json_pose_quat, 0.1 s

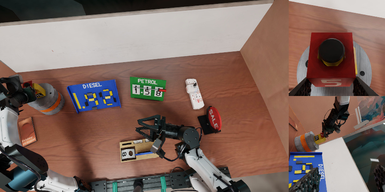R 215 -39 283, 23 96 17, 21 -22 95, 60. L 464 495 216, 71 17 -68, 23 -97 0, 43. Camera 49 -50 878, 45 -3 -89, -10 -99 -2
{"right": {"position": [0.215, -0.039, 0.283], "rotation": [0.009, -0.158, -0.623, -0.766], "gripper": 0.060}, "left": {"position": [0.464, 0.495, 0.216], "rotation": [0.048, -0.910, -0.106, -0.397], "gripper": 0.043}}

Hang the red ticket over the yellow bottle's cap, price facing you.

{"left": {"position": [0.465, 0.494, 0.212], "rotation": [0.048, -0.909, -0.105, -0.399], "gripper": 0.032}}
